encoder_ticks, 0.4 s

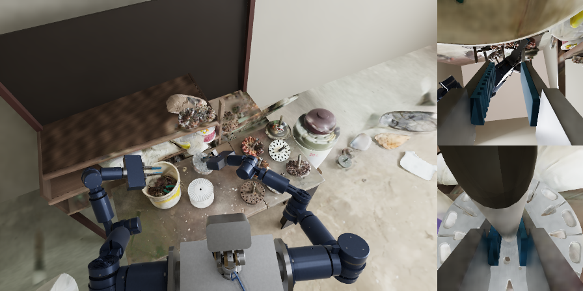R joints 158 -102 22 47 68 -33 -166, 606 67 142, 43 76 -49, 66 -63 -41, 11. L joints -128 -83 82 -103 -68 108 -129, 494 286 249, 25 -85 -47, 97 20 16, 22. Camera -128 29 1314, 57 -4 -82, -9 -100 -2
3844,888,2300,2578,2822,1668,163,11,588,1108,2982,881,1273,3275,575,22

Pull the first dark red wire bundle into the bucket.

3873,916,2097,2585,2723,1755,170,0,588,1108,2982,881,1273,3275,575,22
